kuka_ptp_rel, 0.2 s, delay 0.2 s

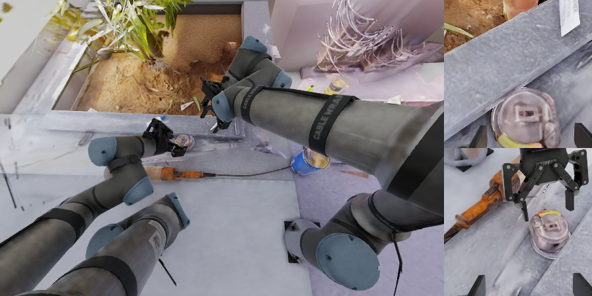R joints -51 -111 -104 -56 130 -91, 422 82 136, -41 50 -76, 78 63 0, 87. L joints -58 -75 -159 -22 58 65, 376 216 59, 46 -34 -82, -60 -80 0, 87. Camera 116 4 648, 37 3 -93, 3 -100 -2

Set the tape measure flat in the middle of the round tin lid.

R: GRIP(87.6)
L: PTP_REL {A1 0.27, A2 1.40, A3 0.28, A4 -1.85, A5 -0.06, A6 0.31}
